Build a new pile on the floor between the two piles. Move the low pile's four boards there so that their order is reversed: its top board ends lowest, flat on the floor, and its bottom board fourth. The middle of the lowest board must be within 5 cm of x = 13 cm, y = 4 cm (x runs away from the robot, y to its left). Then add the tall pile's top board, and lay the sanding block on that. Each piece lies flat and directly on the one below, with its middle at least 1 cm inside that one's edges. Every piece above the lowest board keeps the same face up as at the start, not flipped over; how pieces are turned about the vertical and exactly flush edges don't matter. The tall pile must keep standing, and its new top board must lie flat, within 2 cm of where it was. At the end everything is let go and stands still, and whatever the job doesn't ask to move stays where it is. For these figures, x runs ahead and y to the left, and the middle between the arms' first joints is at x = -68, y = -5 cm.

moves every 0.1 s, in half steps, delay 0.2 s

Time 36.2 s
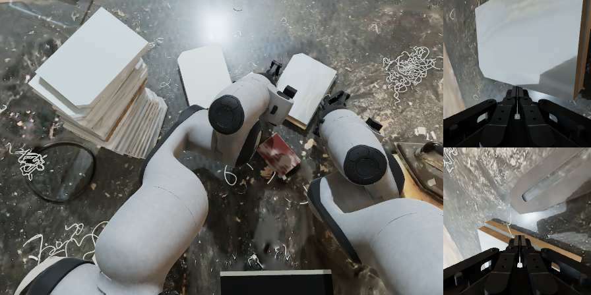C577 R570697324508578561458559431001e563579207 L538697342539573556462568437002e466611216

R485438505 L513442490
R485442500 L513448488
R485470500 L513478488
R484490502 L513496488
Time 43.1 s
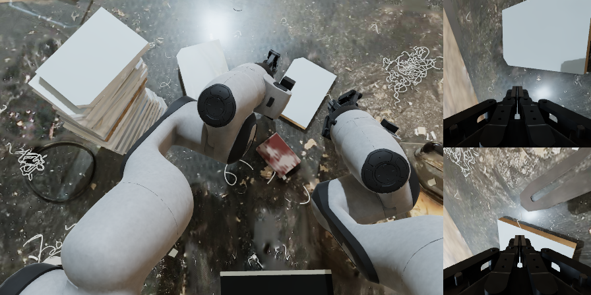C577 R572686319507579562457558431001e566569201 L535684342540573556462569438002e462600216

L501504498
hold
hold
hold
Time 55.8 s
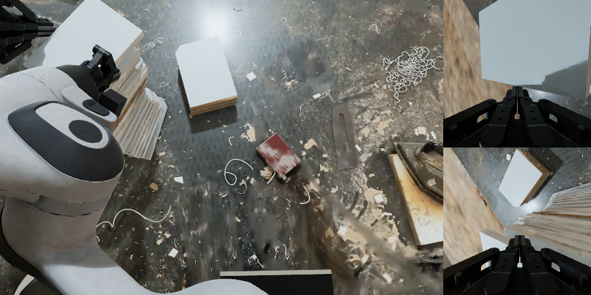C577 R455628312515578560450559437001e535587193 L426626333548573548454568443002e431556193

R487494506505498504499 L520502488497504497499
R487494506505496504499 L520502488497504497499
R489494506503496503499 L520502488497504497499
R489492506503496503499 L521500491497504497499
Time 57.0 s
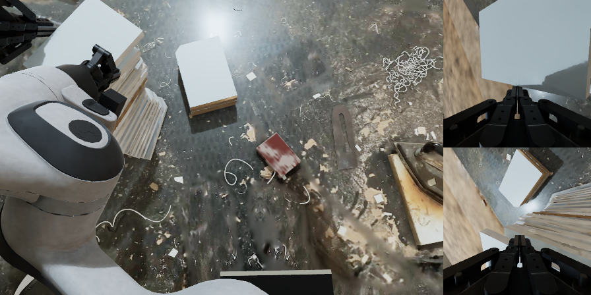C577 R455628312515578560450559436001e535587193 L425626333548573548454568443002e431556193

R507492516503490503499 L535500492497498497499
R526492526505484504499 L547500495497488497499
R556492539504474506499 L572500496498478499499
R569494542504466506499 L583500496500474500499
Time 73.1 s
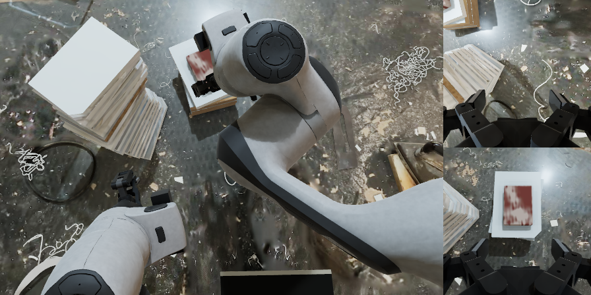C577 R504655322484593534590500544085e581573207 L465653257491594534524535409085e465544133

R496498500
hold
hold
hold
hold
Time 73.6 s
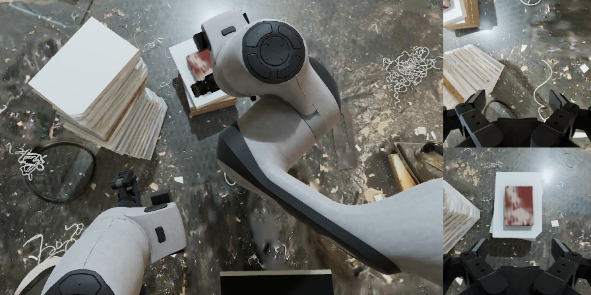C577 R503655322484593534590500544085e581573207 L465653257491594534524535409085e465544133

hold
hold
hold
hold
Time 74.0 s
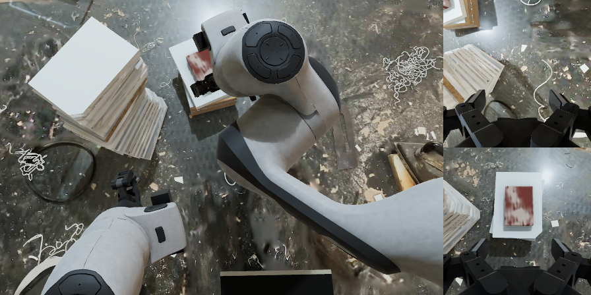C577 R503655322484593534590500544085e581573207 L465653257491594534524535409085e465544133

hold
hold
hold
hold
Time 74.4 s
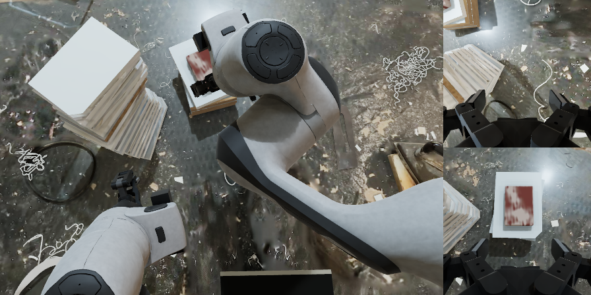C577 R503655322484593534590500544085e581573207 L465653257491594534524535409085e465544133

hold
hold
hold
hold
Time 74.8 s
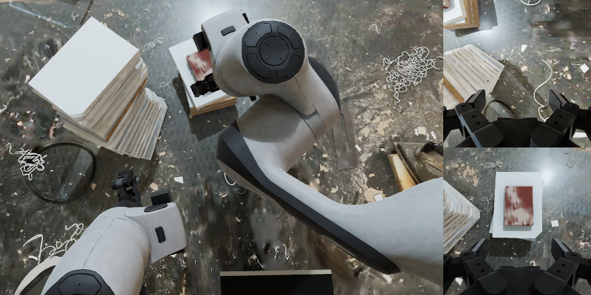C577 R503655322484593534590500544085e581573207 L465653257491594534524535409085e465544133

done
